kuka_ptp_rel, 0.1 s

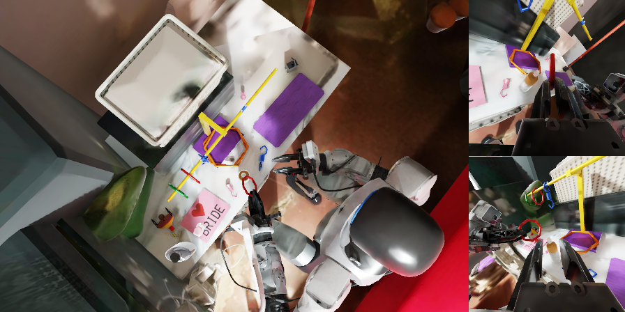R joints 18 -7 17 -16 18 -2 32, 228 -21 140, 74 68 -2, 64 -70 -32, 23. L joints 13 60 -30 -32 -73 -5 -2, 227 77 140, 73 -63 -25, -38 -68 62, 5. Camera 246 141 1170, 8 -11 -99, -78 -63 0

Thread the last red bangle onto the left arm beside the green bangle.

R: PTP_REL {A1 -0.34, A2 -0.83, A3 0.24, A4 -1.73, A5 -1.71, A6 2.15, A7 -1.17}
R: GRIP(28.3)
L: PTP_REL {A1 1.32, A2 1.96, A3 1.87, A4 1.64, A5 -0.28, A6 -1.41, A7 -2.33}
L: GRIP(0.0)
